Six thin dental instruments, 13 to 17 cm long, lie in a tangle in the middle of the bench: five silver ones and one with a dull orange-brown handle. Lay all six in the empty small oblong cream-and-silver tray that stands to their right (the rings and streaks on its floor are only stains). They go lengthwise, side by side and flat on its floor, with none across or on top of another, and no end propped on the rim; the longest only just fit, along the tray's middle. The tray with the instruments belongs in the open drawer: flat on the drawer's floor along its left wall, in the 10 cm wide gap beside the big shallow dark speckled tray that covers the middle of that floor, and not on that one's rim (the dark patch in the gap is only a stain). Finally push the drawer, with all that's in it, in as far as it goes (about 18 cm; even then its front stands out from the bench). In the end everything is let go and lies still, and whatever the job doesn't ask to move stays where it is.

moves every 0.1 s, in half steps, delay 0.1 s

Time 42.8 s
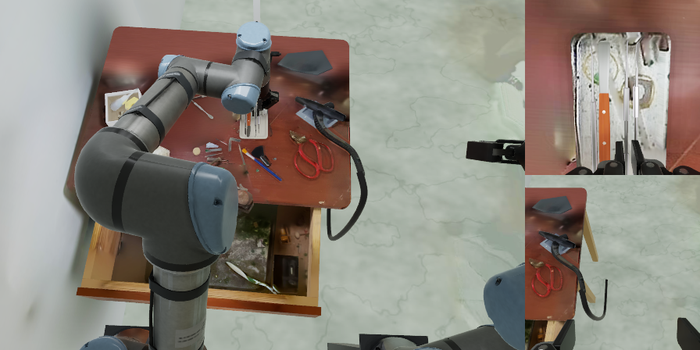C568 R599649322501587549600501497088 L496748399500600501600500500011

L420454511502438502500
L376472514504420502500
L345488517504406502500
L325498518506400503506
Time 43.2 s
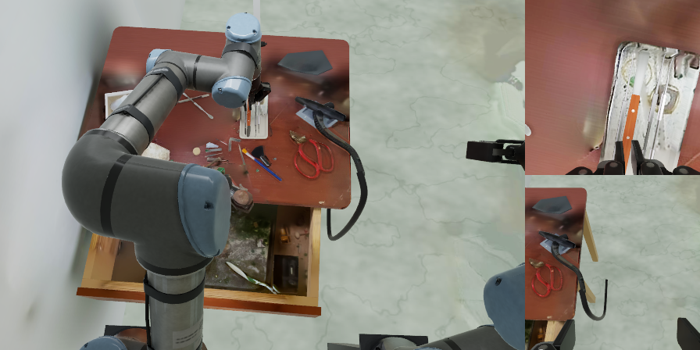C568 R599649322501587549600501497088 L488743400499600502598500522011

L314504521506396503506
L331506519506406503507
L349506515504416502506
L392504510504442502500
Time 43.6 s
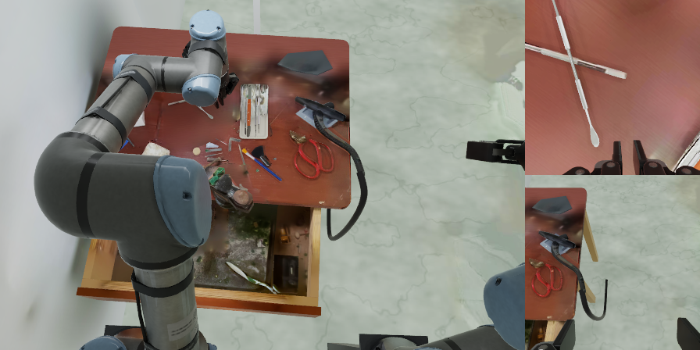C568 R599649322501587549600501497088 L467743402497600503581500559016

L431502506502462500500
L462502502502480500500
L482502500500490500500
L492502499
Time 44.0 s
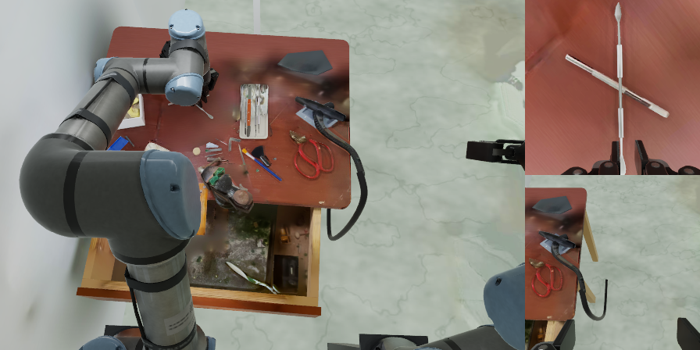C568 R599649322501587549600501497088 L457743403496600504568500574017

hold
hold
hold
hold
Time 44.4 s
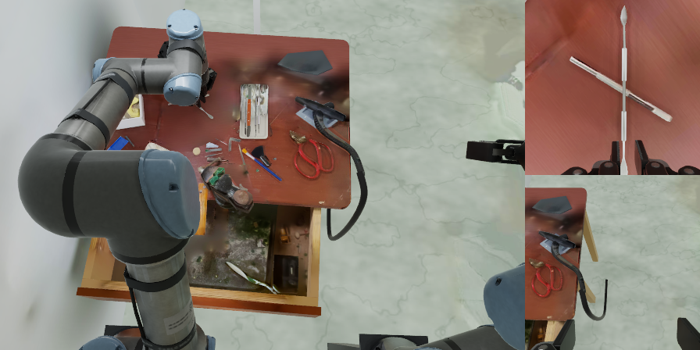C568 R599649322501587549600501497088 L456743403496600504566500575017

hold
L491514509
L480530520502500502500
L477538522
L477542524
L482542516
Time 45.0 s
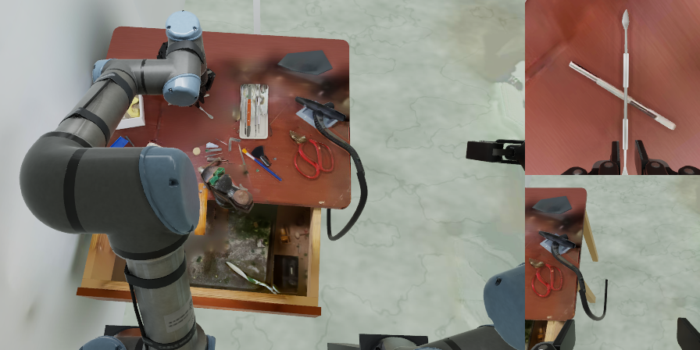C568 R599649322501587549600501497088 L455746405495600504566500575017

L489540511
L493530507
L496522504
L498514502
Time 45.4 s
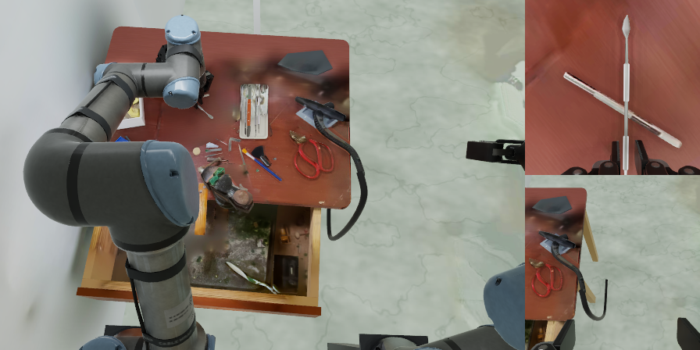C568 R599649322501587549600501497088 L453750406495600504566500575017

L500508502
L500506500
L500504500
L500502500500502500483
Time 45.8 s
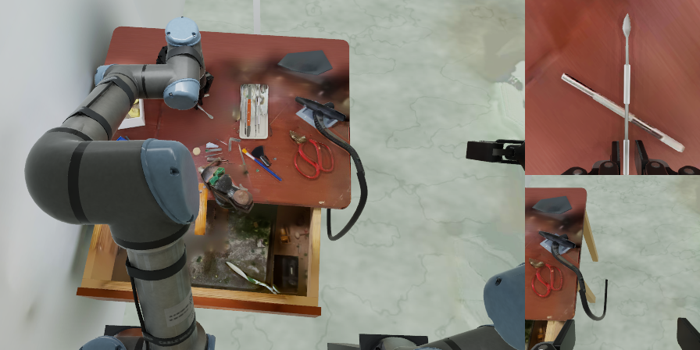C568 R599649322501587549600501497088 L453751406495600504566500575017

L500502500500500500483
L500500500500500500483
hold
L500498500500500500493
